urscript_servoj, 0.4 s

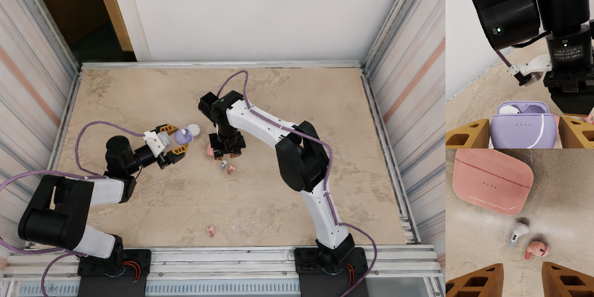R joints 41 129 109 -72 -5 30, 315 -14 61, -7 3 -100, 18 -98 -5, 26. L joints -12 85 20 58 43 18, 318 122 168, 57 -82 -9, -81 -53 -25, 49. Camera -167 -7 962, 49 0 -87, -1 -100 -1
servoj([0.7184, 2.2539, 1.8991, -1.2524, -0.0809, 0.5232]) # right
rq_move(182) # right
servoj([-0.2062, 1.4897, 0.3466, 1.0176, 0.7588, 0.3102]) # left
rq_move(121) # left

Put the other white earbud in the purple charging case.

servoj([0.7164, 2.3428, 1.9017, -1.1800, -0.0749, 0.5476]) # right
rq_move(179) # right
rq_move(240) # left
